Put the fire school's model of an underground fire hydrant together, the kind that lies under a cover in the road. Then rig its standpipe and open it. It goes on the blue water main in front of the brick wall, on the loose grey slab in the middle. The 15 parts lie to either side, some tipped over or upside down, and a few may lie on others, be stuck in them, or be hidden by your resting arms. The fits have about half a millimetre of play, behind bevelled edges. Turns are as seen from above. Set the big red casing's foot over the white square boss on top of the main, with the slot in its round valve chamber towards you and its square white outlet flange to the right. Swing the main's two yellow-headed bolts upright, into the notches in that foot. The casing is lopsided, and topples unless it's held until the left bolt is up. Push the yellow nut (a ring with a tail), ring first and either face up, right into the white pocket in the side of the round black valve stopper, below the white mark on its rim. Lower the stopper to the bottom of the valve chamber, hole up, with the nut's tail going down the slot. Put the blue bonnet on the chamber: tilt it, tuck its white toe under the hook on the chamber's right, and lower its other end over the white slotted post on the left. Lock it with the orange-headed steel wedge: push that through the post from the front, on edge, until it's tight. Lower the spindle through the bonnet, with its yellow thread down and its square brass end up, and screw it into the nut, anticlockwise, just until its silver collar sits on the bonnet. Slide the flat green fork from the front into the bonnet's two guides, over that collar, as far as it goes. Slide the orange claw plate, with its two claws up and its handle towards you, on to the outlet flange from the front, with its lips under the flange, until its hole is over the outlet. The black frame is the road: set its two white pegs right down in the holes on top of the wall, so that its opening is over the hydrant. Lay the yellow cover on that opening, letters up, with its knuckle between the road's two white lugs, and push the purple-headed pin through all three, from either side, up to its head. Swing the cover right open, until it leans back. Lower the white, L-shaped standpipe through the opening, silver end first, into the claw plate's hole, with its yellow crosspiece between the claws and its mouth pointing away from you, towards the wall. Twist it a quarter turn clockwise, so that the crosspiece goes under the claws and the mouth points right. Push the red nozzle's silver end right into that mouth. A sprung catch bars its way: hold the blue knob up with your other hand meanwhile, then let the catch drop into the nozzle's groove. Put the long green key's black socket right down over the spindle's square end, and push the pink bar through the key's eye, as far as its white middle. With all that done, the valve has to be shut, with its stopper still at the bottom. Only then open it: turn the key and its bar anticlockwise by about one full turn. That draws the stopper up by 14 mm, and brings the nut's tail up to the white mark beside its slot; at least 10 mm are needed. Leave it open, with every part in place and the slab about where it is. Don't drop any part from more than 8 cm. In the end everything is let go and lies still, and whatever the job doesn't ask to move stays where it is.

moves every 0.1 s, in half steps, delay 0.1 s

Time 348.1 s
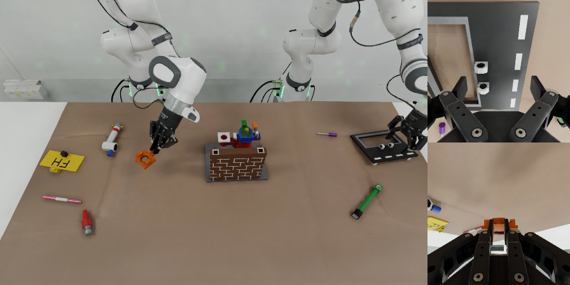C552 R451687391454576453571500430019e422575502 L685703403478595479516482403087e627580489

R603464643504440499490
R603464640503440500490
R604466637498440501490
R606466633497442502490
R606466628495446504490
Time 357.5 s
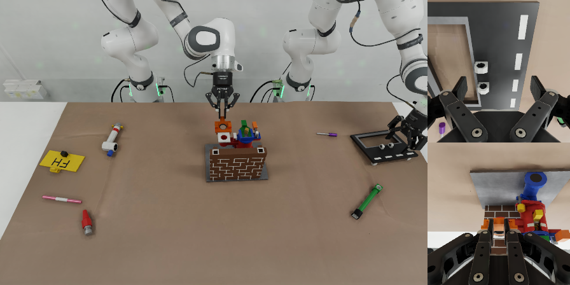C552 R513679422500574433600501501018e424573516 L685703403478595479516482403087e627580489

R497500505
R497502502
hold
hold
hold
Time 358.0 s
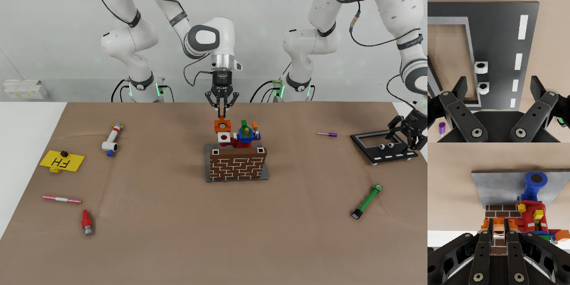C552 R512678422499574433600502501018e423573517 L685703403478595479516482403087e627580489

hold
R502498499
R502496499497500500490
R500496497
R502496496
R501496494
R501496492
R500496490
R501496489
R500498487
R502500486
R500500484
R500502484
R502500483
R502498480
R504498479
R505496478
R505498478
R507498477
R507498477
R508498478
R508498478
R509498480
R509498480
R509500480
R500500500500500500490
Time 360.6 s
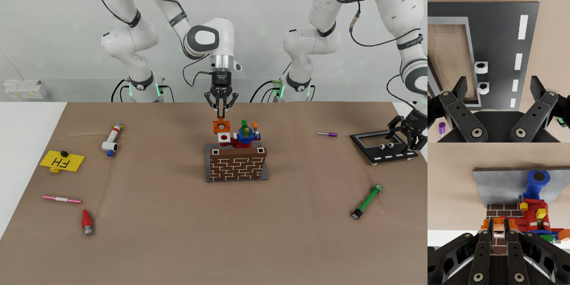C552 R511678421499574432600502500018e423573517 L685703403478595479516482403087e627580489

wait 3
R503502498
R503502495497500500490
R505502493
R507502492
R508502491
R511502491
R513502490
R513502490
R514502489
R514502489
R516502488
R516502488
R517502486
R517504486
R516504485
R516502485
R513502484
R512502483
R512502483
R512502483
R512502483
R512502483
R512502483
R512502483
R512502483
R512502483
R508502488
R507502492496498498490
R502500496494498499490
R500500497494498499490
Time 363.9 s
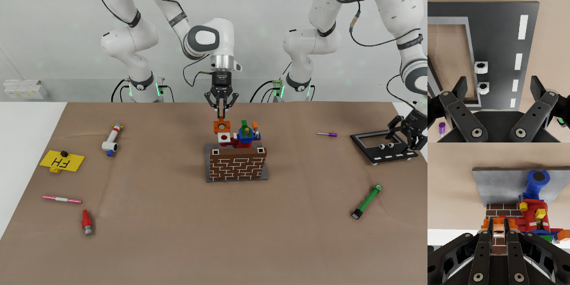C552 R512678421499573432600502501018e423573516 L685703403478595479516482403087e627580489

R499500496496494498490
R496498495496488498490
R492498493498484497490
R487500493498484497490
R486502498499486498490
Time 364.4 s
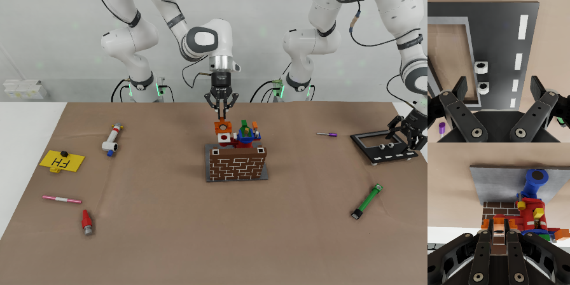C552 R512678420503572431600502506018e423573516 L685703403478595479516482403087e627580489

R488502504498490501490
R492502509498492501490
R496504511498494501490
R500504510
R504504512
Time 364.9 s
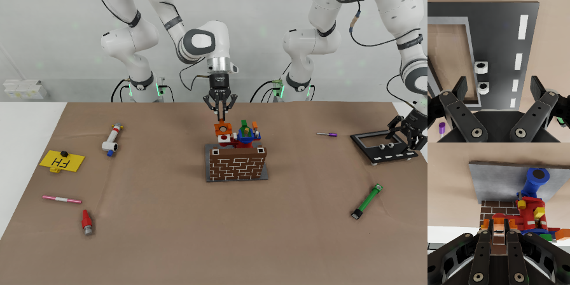C552 R512679418506572430600501510018e423573516 L685703403478595479516482403087e627580489

R506504511500500500490
R510504510
R512504508500504500490
R515504509500508500490
R513502507500510500490
R514502504500510500490
R512502503502508499490
R511502504502506499490
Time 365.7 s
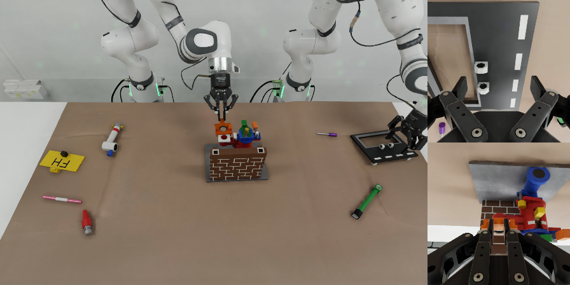C552 R512679419503571430600502507018e424573515 L685703403478595479516482403087e627580489

R509502505
R511502507
R511502507
R511502507
R508502507
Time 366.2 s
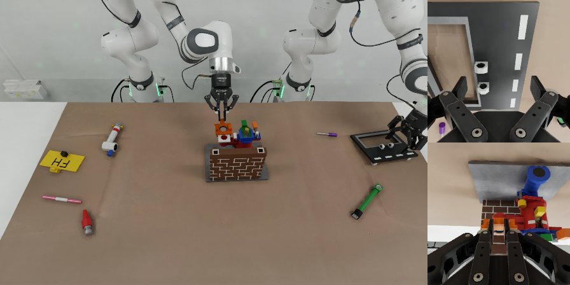C552 R513678418502571429600502505018e424573515 L685703403478595479516482403087e627580489

R507502505
R507504505
R507504505
R507504505
R505504503
R505504503
R505504503
R505502503
R505502503
R505502503
R505502503
R505502503
R506502501500502500490
R505500496500504500490
R504500492500506500490
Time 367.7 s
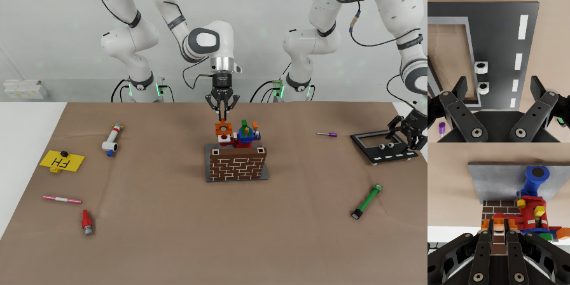C552 R513678419501571430600502504018e424574514 L685703403478595479516482403087e627580489

R501500489500506500490
R500500484500506500490
R501498482
R500498477
R497498474500500500490
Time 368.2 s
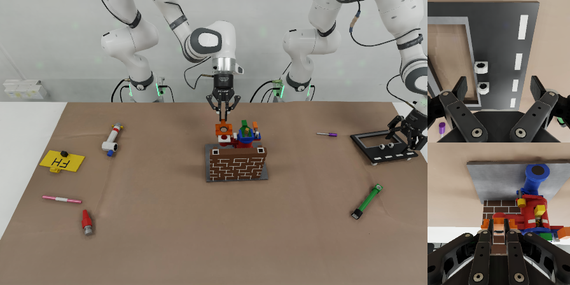C552 R513678418499571430600502501018e425574513 L685703403478595479516482403087e627580489

R498500471
R498500468
R497500464
R499500463500500500490
R497500461
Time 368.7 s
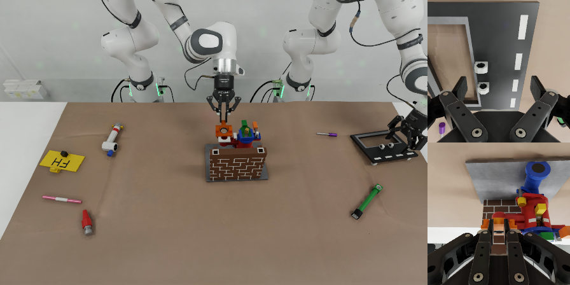C552 R514679416499571430600501500018e426574512 L685703403478595479516482403087e627580489

R496498460
R500500500
R500500500500500500490
hold
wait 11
R499500498500500500514
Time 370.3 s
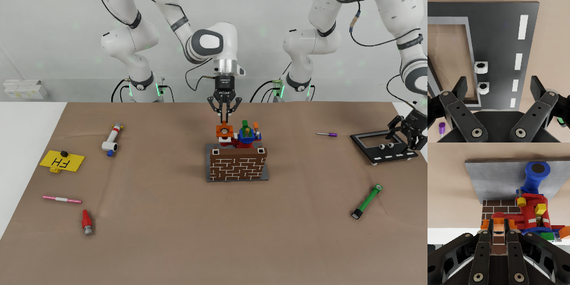C552 R514679416499572430600501500018e426574511 L685703403478595479516482403087e627580489

R499500498500500500513
R498500497500500500513
R493500495500502500506
R485500491
R485500491
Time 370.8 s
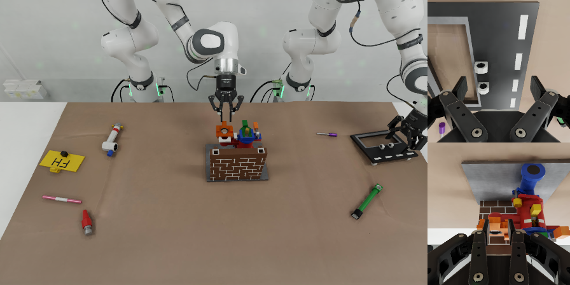C552 R516679417500572430600500501032e426574511 L685703403478595479516482403087e627580489

R485500491
R485500491
R488500494
R490500497
R494500499
R496502508508498501500
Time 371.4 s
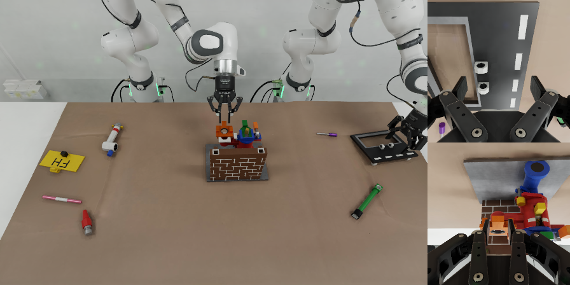C552 R515679416499572431600500499032e426574511 L685703403478595479516482403087e627580489

R496504514518498501500
R496504518525496503500
R498500517527494502500
R502496516526492500500
R502492516526492500500
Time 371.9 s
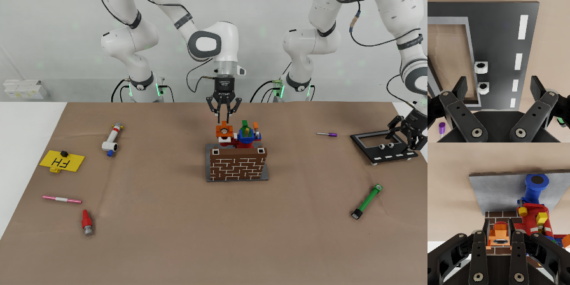C552 R514682418498581442600501497031e426574510 L685703403478595479516482403087e627580489

R502492519527490499500
R502492519527490499500
R501490520526492500500
R501490520526492500500
R500490516517494502500
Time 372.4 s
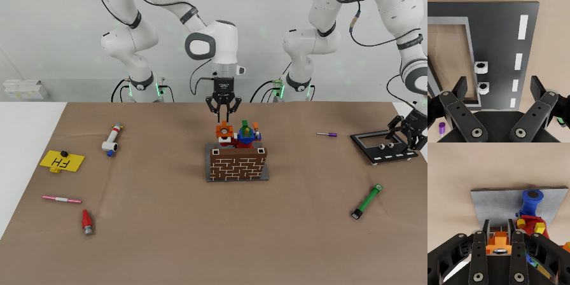C552 R514683421500591459600500500031e426574510 L685703403478595479516482403087e627580489

R500488510507494502500
R501490507502494503500
R501492507
R501492507501494502469
R501490504500496503469
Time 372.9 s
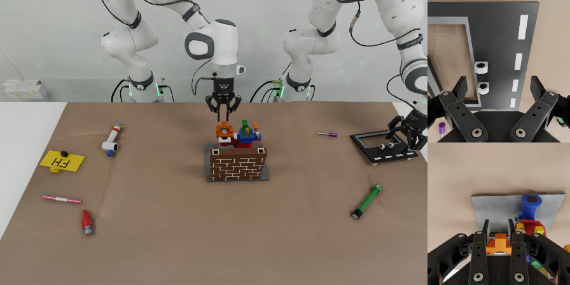C552 R514683423500593464600500501031e426574510 L685703403478595479516482403087e627580489

R500490503498496501470
R498492501498498501486
R497494502
R496494501
R496496501
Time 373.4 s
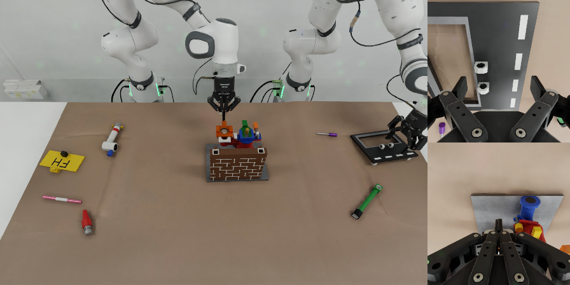C552 R514682423500593464600500502000e425574510 L685703403478595479516482403087e627580489

R496498501
hold
hold
R497502502
R497502502
R497502502
R497502502
R498502501
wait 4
R501500494
R501500489
R502500483
R503500478
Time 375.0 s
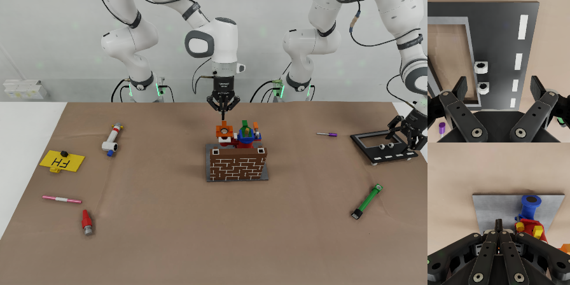C552 R513682423500593464600501502000e425574511 L685703403478595479516482403087e627580489

R505500473
R508500471
R511498469
R514498466
R514500463
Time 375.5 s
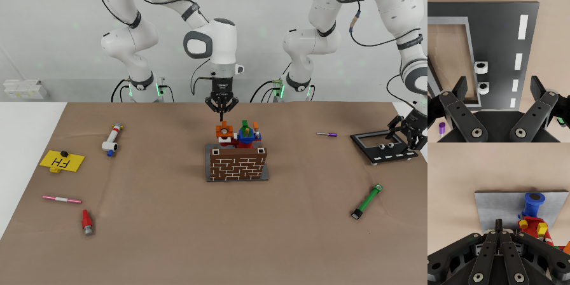C552 R512681421500593464600501502000e425574510 L685703403478595479516482403087e627580489

R516502459
R518502458
R519504457
R521508463
R521510468
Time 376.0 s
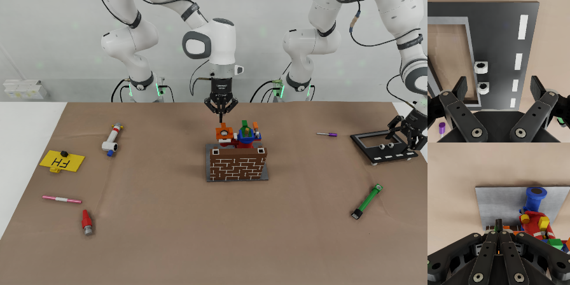C552 R511680418500593464600501501000e425574510 L685703403478595479516482403087e627580489

R520512471
R519512472
R517512474
R517512474
R517512476
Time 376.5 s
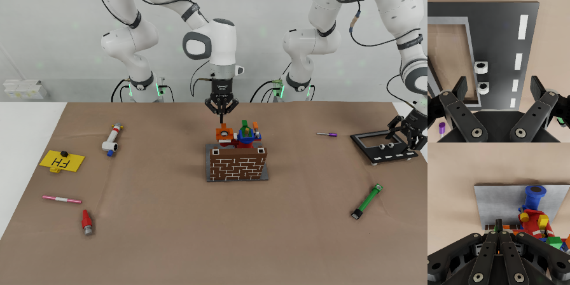C552 R512680417500593464600500502000e425574509 L685703403478595479516482403087e627580489

R500500500
hold
R498500501
R498498504
R498498504
